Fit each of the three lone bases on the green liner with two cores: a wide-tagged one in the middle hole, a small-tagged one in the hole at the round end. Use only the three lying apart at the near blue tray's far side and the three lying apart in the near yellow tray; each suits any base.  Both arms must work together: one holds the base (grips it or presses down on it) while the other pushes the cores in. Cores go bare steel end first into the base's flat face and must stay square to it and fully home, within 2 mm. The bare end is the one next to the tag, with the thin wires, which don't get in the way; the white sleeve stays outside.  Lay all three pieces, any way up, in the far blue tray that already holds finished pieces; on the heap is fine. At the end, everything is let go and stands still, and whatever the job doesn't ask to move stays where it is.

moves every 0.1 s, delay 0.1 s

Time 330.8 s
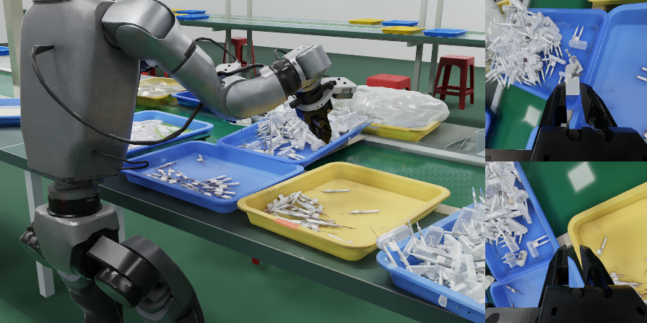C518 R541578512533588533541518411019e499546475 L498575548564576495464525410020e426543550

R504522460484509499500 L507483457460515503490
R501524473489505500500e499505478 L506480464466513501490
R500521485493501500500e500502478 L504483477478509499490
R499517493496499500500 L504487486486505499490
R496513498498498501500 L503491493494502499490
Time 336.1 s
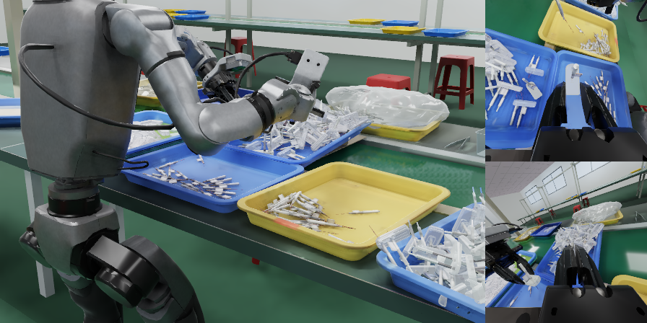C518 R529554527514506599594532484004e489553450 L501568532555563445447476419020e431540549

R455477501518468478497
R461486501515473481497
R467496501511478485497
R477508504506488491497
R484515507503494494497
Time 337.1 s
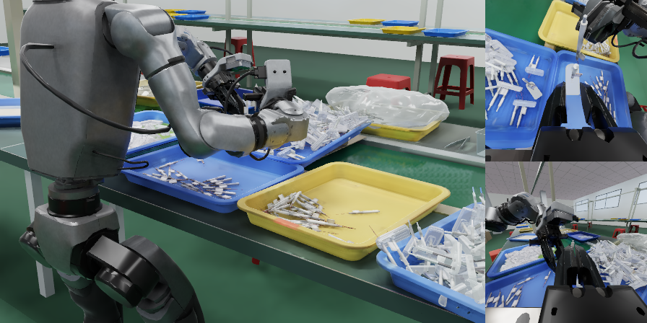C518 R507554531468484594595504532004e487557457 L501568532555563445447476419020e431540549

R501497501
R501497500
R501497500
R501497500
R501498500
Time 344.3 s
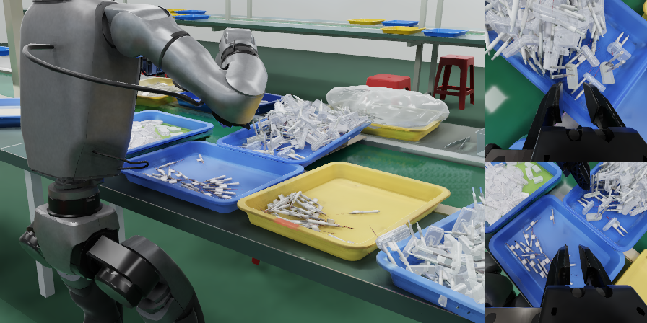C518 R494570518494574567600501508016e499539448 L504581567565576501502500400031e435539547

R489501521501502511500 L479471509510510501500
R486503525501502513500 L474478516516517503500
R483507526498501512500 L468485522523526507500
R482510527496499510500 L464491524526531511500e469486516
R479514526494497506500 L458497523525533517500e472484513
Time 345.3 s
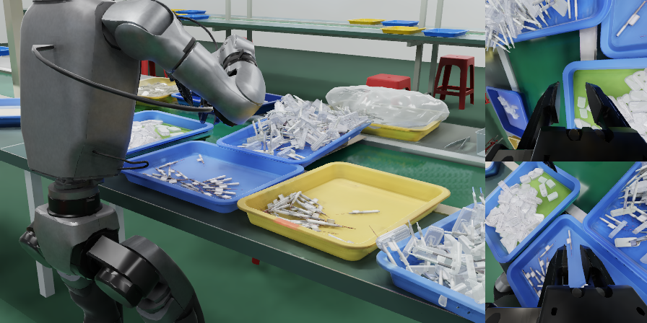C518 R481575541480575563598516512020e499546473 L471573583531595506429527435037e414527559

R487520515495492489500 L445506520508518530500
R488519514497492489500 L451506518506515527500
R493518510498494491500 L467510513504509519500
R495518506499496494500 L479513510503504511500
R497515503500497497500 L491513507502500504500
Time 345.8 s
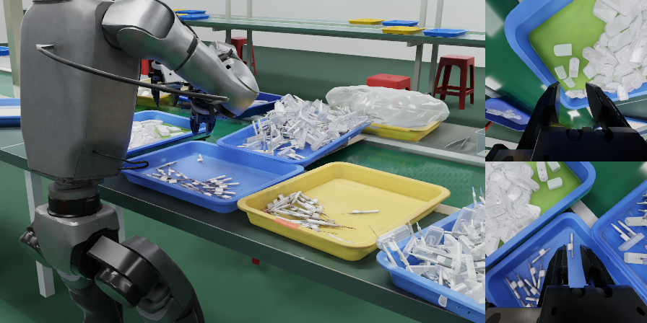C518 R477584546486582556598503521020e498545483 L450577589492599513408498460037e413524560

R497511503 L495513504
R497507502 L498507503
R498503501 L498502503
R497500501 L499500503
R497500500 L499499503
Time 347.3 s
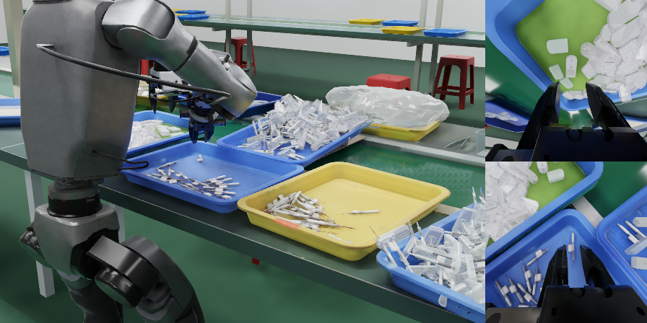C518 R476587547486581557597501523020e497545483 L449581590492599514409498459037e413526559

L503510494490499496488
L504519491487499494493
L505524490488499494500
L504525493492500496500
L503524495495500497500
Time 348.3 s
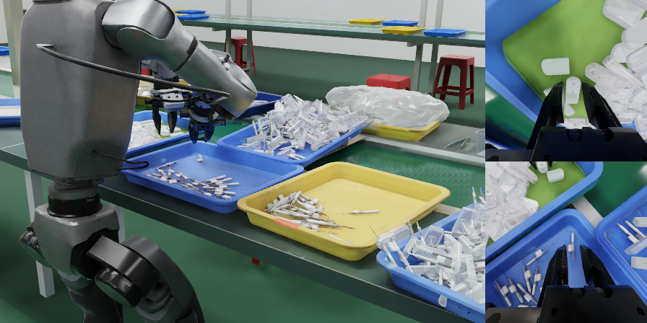C518 R477587547486581557597501523020e497545483 L451593587499600498410498457026e418532557

L499502499500501501474
L500502499500501501481
L499502499500501501481
L499501499500501501481
L499498499
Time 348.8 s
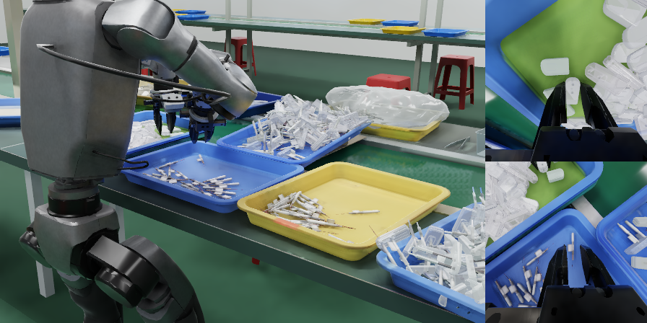C518 R477587547486581557597501523020e497545483 L450594587499600498409498458020e418532557

L499494499
L500489499500499500490
L502485499500498498490
L506486496501489493490
L510489493502481488490
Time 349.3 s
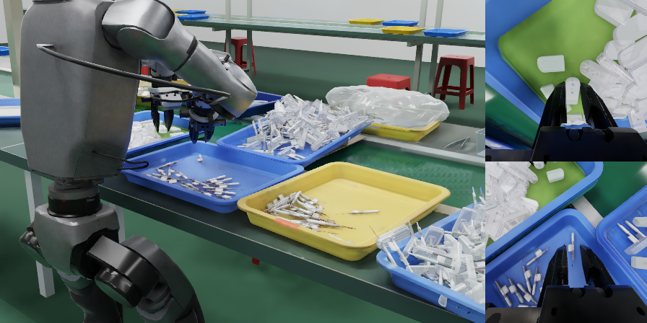C518 R477587547486581557597501523020e497545483 L449591587498600499410498456020e415531558

L515493486501466484490
L519495481500456482490
L520493479498447488490
L517493477495443494490
L513496478492447504490
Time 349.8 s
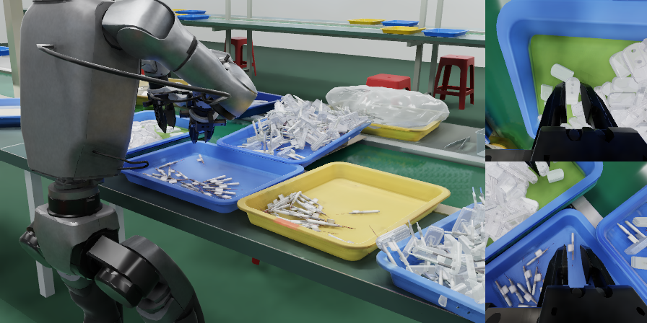C518 R477587547486581557597501523020e497545483 L456590579515599503456510411020e411533557

L509497482492452510490
L504503487492466512490
L498509494495477511490
L496510500498489506490
L499508502499495502490
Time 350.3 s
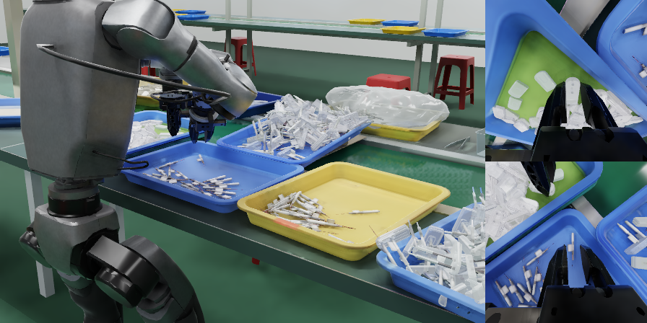C518 R477587547486581557597501523020e497545483 L459592573500600498499498400020e424536555

L501503503500499499514
L502501501500500499507
L502499501
L502498501
L502498501
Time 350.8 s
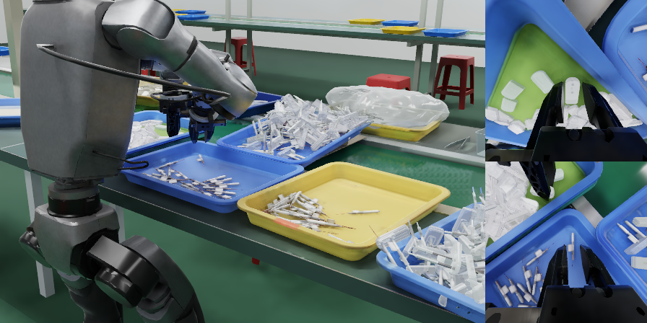C518 R477587547486581557597501523020e497545483 L458594573499600497502497400027e425536554

L502498501
L502499501
L502493500
L501488501
L500479501
L500474500
L498478497497501496500
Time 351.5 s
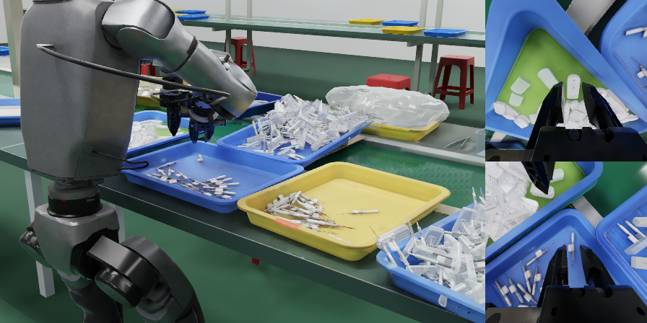C518 R477587547486581557597501523020e497545483 L459589574500600498502498400027e424535555

L497485494494502493500
L494495492491503481500
L494503489490503472500
L494496495495501462511
L501482501502498456511
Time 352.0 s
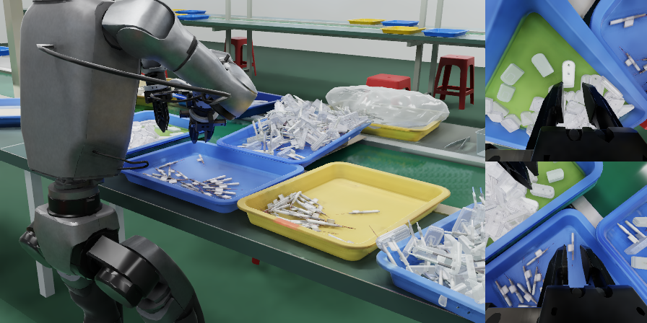C518 R477587547486581557597501523020e497545483 L452589571525596486500486401031e407537555

L502471507509497460507
L504464511512496465500
L505469510511498476500
L503478507508499485500
L503487504504500493500
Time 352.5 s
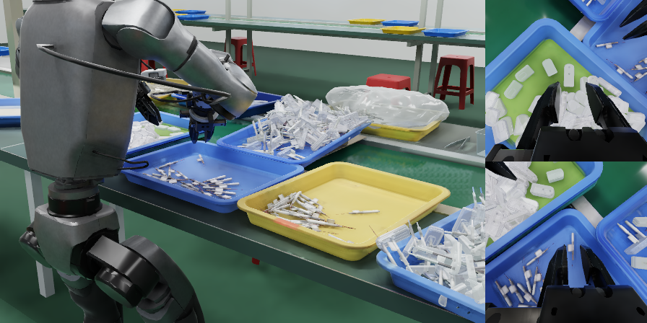C518 R477587547486581557597501523020e497545483 L451581573561579497501495400038e388545548

L501493501502500497500
L500497500
L499498500
hold
hold
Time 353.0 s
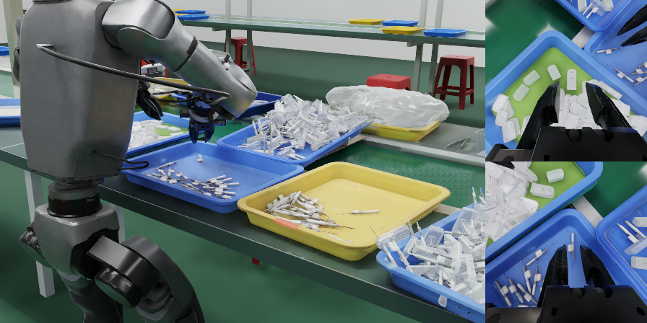C518 R477587547486581557597501523020e497545483 L452579574564577499501498400038e387545547

hold
hold
hold
hold
hold
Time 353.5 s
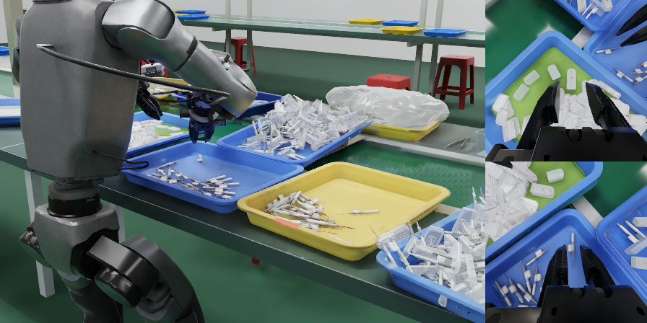C518 R477587547486581557597501523020e497545483 L451579574564577499501498400038e387545547

R500504506 L503505499500500500489
R500508512 L505510499500500500489
R501516516500501499500 L507520498499501501493
R501521516 L506527500
R501523511 L504529500
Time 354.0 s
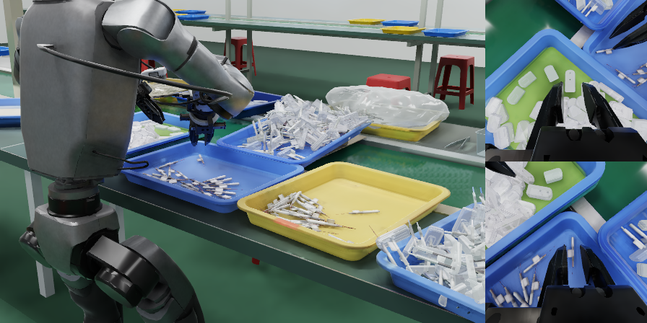C518 R476591551486581556598502522020e495546485 L453584573564576498501496400027e388547546

R502521507 L503527501
R501516504 L501522500
R500514501 L500518500
R500509500 L499511500
R499505500 L499507499
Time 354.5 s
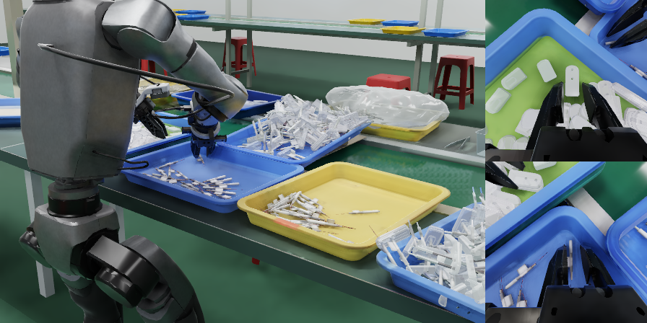C518 R477597553486581557598501521020e493547487 L454591573565576498501497400027e390550545

R500504498499500499480 L499504499500500501473
R500504498499500499480 L499504499500500501473
R498504497498499500490 L499504498499500501481
R497504497 L499504498499500501481
R498504497 L499504498499500501481
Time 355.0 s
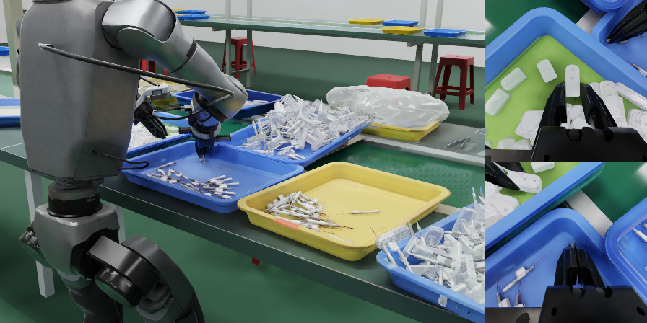C518 R477597554487580558598500521004e493547487 L454592573565576499500498400020e390551544

R499504497 L499503499
R499498497 L499497499
R499492497 L498491499
R499480498 L499479499
R500469500 L500469501
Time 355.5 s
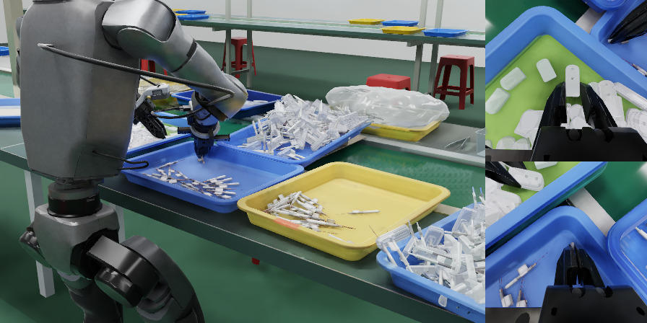C518 R476597552487582555597501522004e494547487 L454591573563577499501497400020e390550545

R502460506505502504497 L503464502
R500457507508502509497 L505464501501501497490
R504457507516505520497 L510474496499502496490
R506457507523507530497e507509465 L515482493498503495490
R514451506533508535497e502515453 L530486482494506493490
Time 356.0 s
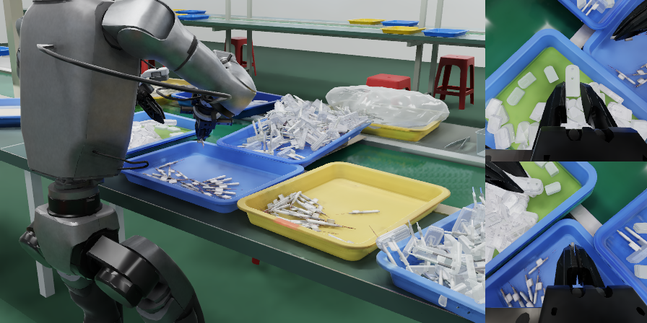C518 R477585551477576561597514519004e497545483 L454581573563577497501496400020e391547548

R522441508540508533497 L542487473490509491490
R538434502545510525497 L553486462487513490490
R542432495547509519497 L555486458486515491490
R549434483548510509497 L556484452488519493490
R551437474547510502497 L554484451490520495490
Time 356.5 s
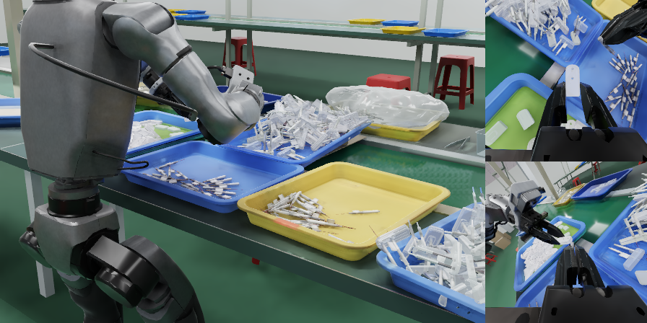C518 R486567549463519591585547525004e494552463 L474575559571566475483481403020e404549550

R550442464544510492497 L551485449494522498490
R546448457541509485497 L550486448496523499490
R534463461531508482497 L543488454500520500490
R524477469523507482497e491507500 L536491461502517501490
R509495485513505487497e490509507 L522494477503511500490
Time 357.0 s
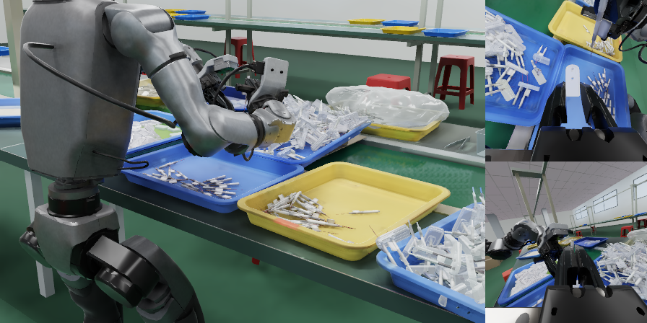C518 R504549535472470591592521534004e488555456 L496569536560561448454473415020e425545549

R501508497508504492497 L514495487503507500490
R497512503503502495497 L506495496502504499490
R497510505502501496497 L506493497502503498490
R498504503501500497497 L504492498501502497490e503501497
R498500501 L504492498502501497490e503501497
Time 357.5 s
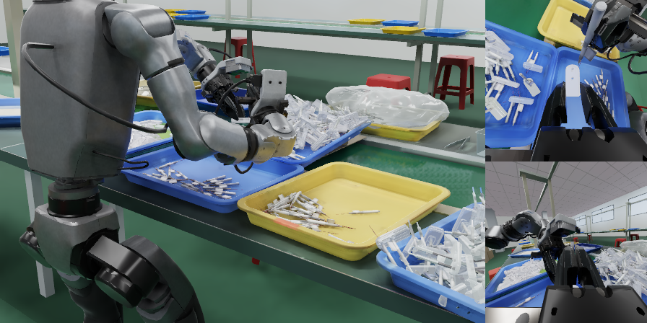C518 R504553534473465590594511532004e485558459 L500570532554564445449473418020e432542548

R499497500 L505491499501501497490
R499496500 L504492499501501497490
R499496500 L503494499
R499496500 L502496498
R500496500 L502496498
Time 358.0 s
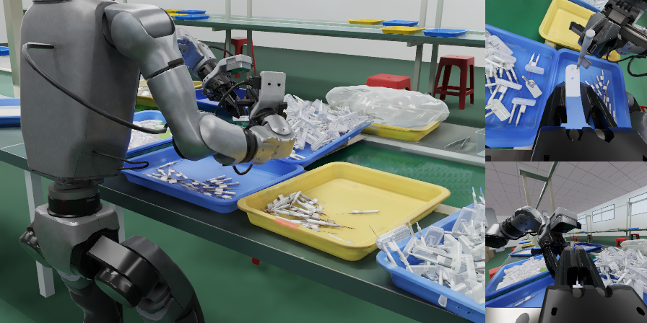C518 R504553534473465590594510532003e485558460 L500569532555563446448475418020e432543547

R500497500 L501498499
hold
hold
hold
hold
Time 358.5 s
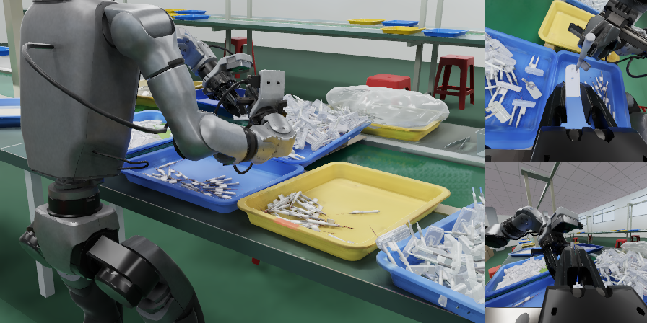C518 R504553534472465589594509533004e485558460 L501568532556563445448475418020e432543547

R499502502
R497504503501500500497
R496507504
R495509503
R496509501
R496509500
R497508499
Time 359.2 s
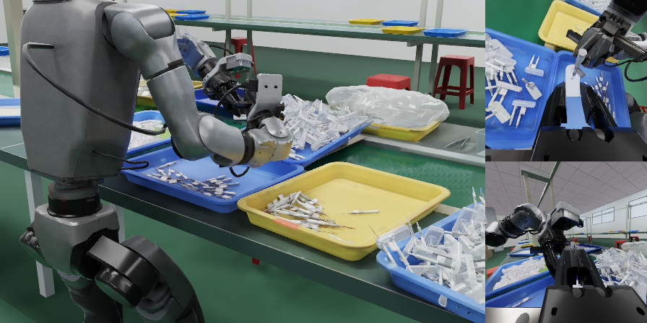C518 R503555535473464589594508532004e484559461 L501568532556563445447476418020e432543547

R497508499
R498508499
R498509499
R500510498
R501511497
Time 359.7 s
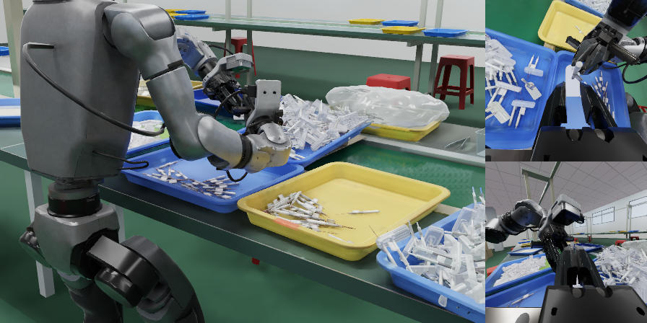C518 R502557534473463589594508532004e483560462 L501568531555563445447475419020e432543547

R501509498
R501507498
R500504499
R500504499
R500504499
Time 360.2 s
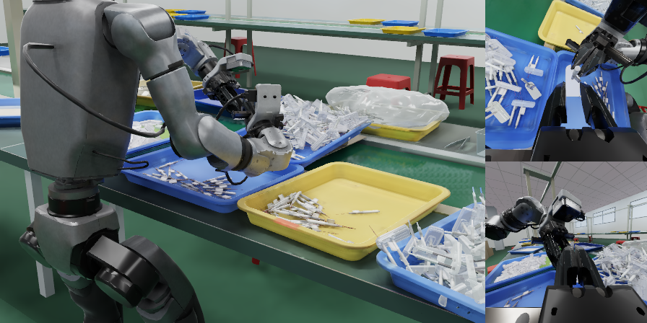C518 R502559534472463589594507533004e483560463 L501568532555563445447475419020e432543547

R500504499
R500504499
R500503499
R500503499
R500503499
R500502499
R500502499
R500502499
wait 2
R500500500500500500514
R500499500500500500510
R500499500500500500506
R500496502
R501492498
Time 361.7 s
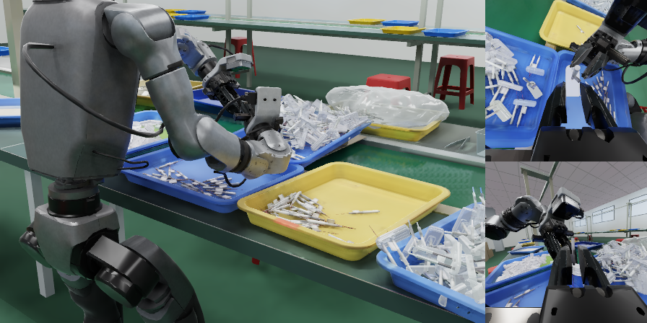C518 R502560533473464589594510532012e483560462 L501568532556563446448476418020e432543547

R503488494
R506481487
R509474483503500499500
R515471485502503501500
R520471489500505503500
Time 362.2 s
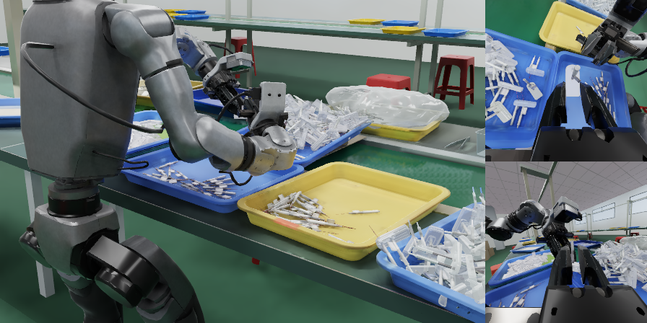C518 R505557528473467590594510532012e484558457 L501568532556563446447476418020e432542547

R534477498495511509500
R546483505490516513500
R556492507485521517500
R560496504482524519500
R561500498480525519500
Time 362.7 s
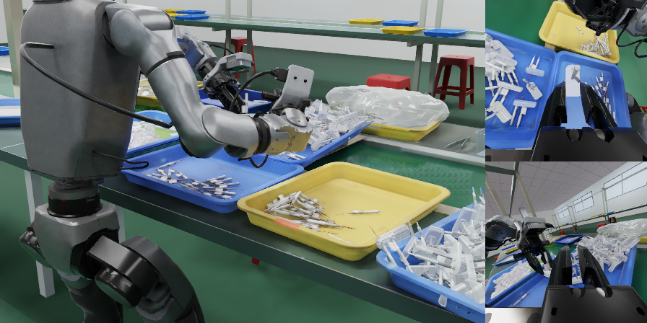C518 R522555527499483598595531507012e489553450 L501568532556563446447476418020e432542547

R559502492479526518500
R555507484478526518505
R551510478478526517505
R544513471478526516506e511487501
R540516465477526516500e511488504
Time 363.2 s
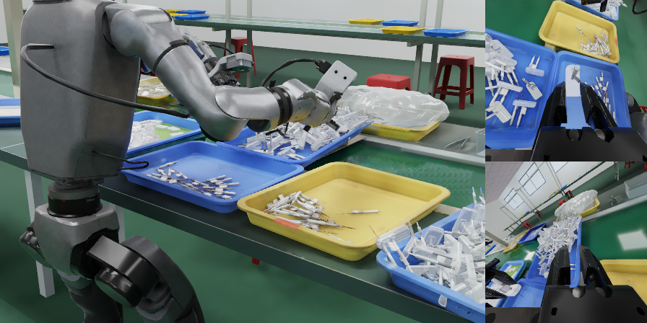C518 R545563520536526590576548456016e495545447 L501568532556563446447476418020e432543547

R533518457476525516500
R527517453475524515500
R518517449475523515500
R512516447475522515500
R503514445475520514500
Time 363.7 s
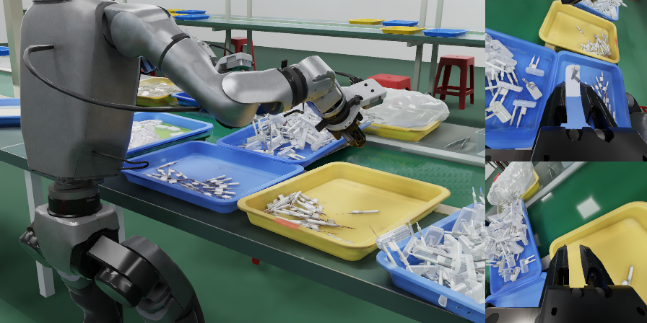C518 R555575499550569552541534415018e499540448 L501568532556563446447476418020e432543547

R498512444475519514500
R493508451478515512500
R491506456480513511500e503501506
R494506473488508507500e500507508
R498509485494505504500
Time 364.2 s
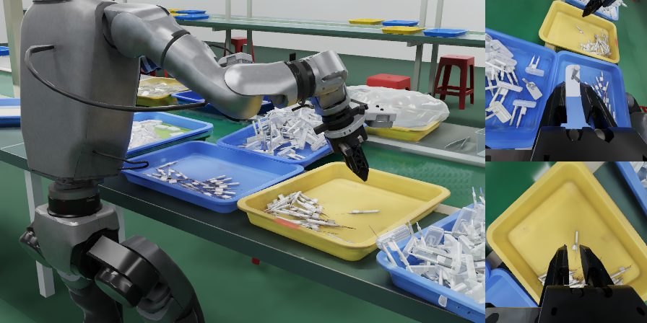C518 R551583475539592509515503401018e500538448 L501568532556563446447476418020e432543547

R503509492497503500500
R504507500
R505502504
R505499503
R505496503
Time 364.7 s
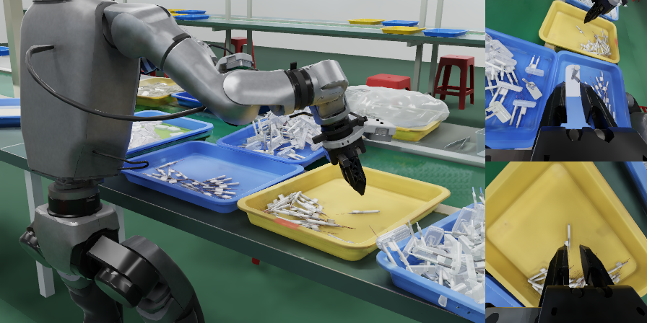C518 R550588472537593504513499401018e500540449 L501568532556563446448476418020e432543547

R505495504502500497500
R505495504502500498500
R505494504502500498500
R504495503
R503496502
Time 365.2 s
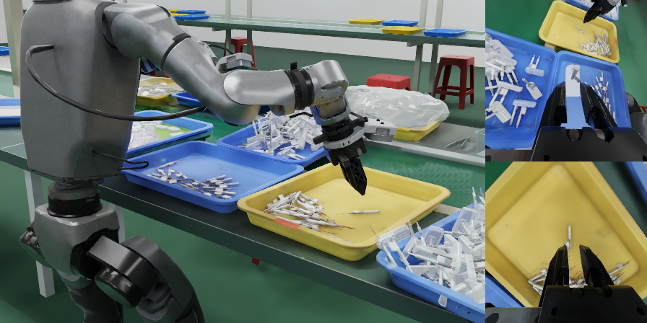C518 R551587473538592505513500401018e500540450 L501568532556563446448476418020e432543547

R502497501
R502498501
R501498501
hold
hold
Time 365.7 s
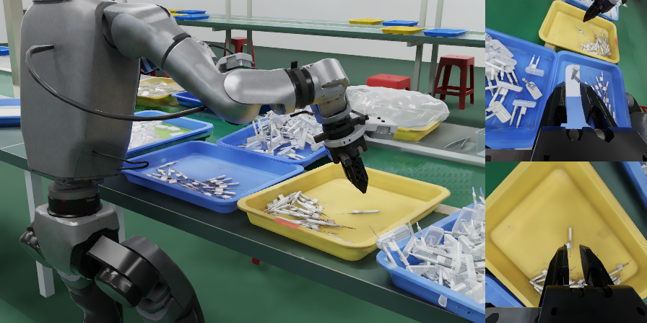C518 R551587473538592506513501401018e500540450 L501568532556563446448476418020e432543547

hold
hold
R506505501
R512509501
R514518499499499500500
R513525497
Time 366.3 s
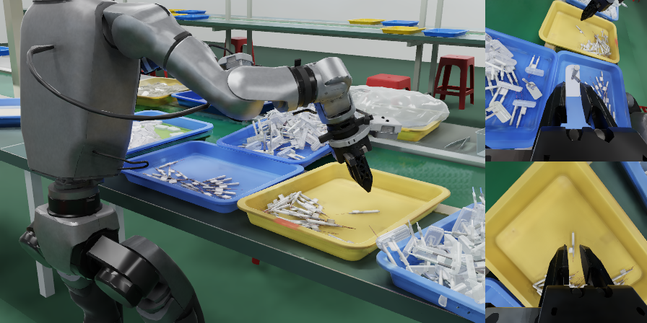C518 R554588475539592508513503401018e501539452 L501568532556563446448476418020e432543547

R508527496497499501500
R504527495497500501500
R499523495
R498518497
R499510498
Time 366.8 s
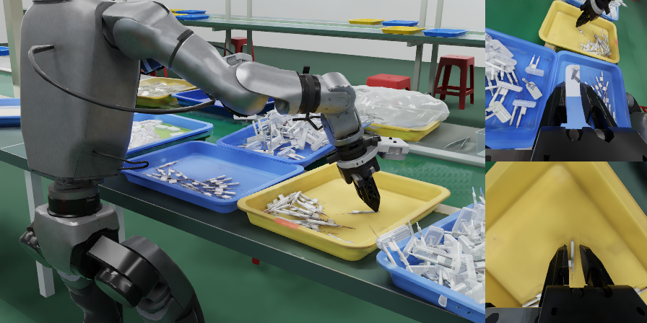C518 R558596474539592507513502401018e503538457 L501568532556563446448476418020e432543547

R498507500
R498505500499499500481
R497504501499499501481
R497504501499499501492
R496504500
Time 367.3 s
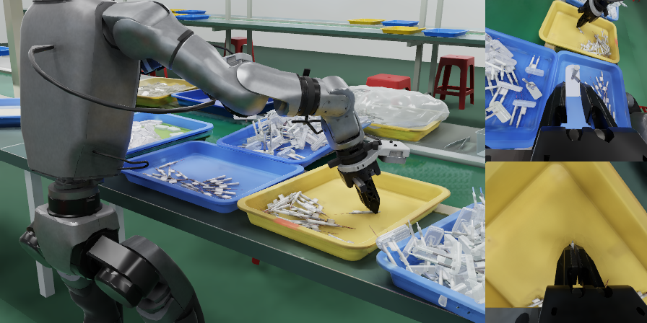C518 R558597474540591506513501401003e503538457 L501568532556563446448476418020e432543547

R497504500
R497504500
R497498500
R497492500
R497480500
